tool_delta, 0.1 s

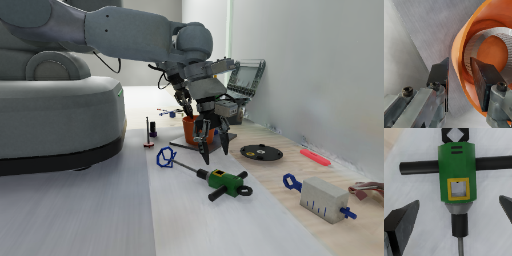R 67 243 569, 20 97 -17, -65 0 -76, 83. L -7 227 978, 34 94 -3, 49 -20 -85, 21. Camera 331, 0 27 96, 100 0 0

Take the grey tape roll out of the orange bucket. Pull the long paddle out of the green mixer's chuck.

R500500500500500500499 L499498479501500501501
